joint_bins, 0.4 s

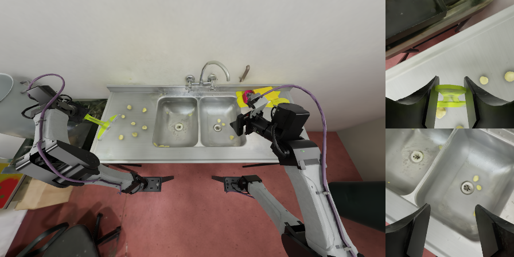R joints 5 58 63 -40 -22 -13, 286 -210 426, 73 44 -52, 51 -86 -1, 63. L joints 40 107 95 -36 -11 -22, 364 616 336, 39 57 -73, 88 -45 12, 35. Camera 62 -2 883, 38 0 -93, 0 -100 0

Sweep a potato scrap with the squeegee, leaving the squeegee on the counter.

129 128 128 128 129 128 183 133 152 133 137 108 111 0
